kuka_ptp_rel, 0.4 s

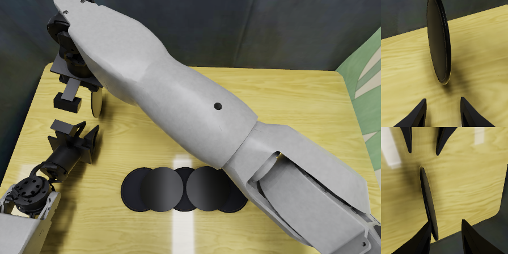R joints -42 -11 59 82 48 29 73, 568 166 129, 7 41 -91, 11 90 41, 33. L joints -22 11 -6 -106 -6 13 6, 495 185 32, 91 -20 -37, -28 -94 -18, 37. Camera 274 -106 547, 40 0 -92, 0 -100 0

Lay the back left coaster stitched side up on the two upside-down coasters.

R: PTP_REL {A1 0.03, A2 0.01, A3 0.02, A4 0.07, A5 0.01, A6 -0.06, A7 0.03}
R: GRIP(32.3)
L: PTP_REL {A1 1.18, A2 -0.33, A3 -0.33, A4 0.79, A5 -0.21, A6 0.31, A7 -0.03}
L: GRIP(37.8)
